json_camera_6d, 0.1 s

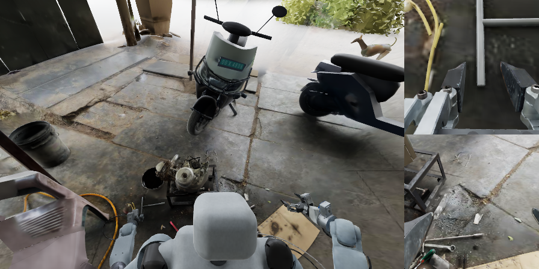R 500 365 956, -31 -13 94, 92 -27 27, 101. L -506 654 1336, -11 11 99, 99 -12 13, 37. Camera 1456, 1 -70 -71
{"right": {"position": [0.500, 0.365, 0.956], "rotation": [-0.215, -0.954, -0.208, 0.925, -0.268, 0.271], "gripper": 0.101}, "left": {"position": [-0.506, 0.654, 1.336], "rotation": [-0.129, -0.987, 0.093, 0.985, -0.117, 0.126], "gripper": 0.037}}

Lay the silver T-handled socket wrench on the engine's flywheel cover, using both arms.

{"right": {"position": [0.500, 0.365, 0.956], "rotation": [-0.215, -0.954, -0.208, 0.925, -0.268, 0.271], "gripper": 0.101}, "left": {"position": [-0.506, 0.659, 1.348], "rotation": [-0.130, -0.987, 0.093, 0.985, -0.118, 0.127], "gripper": 0.033}}
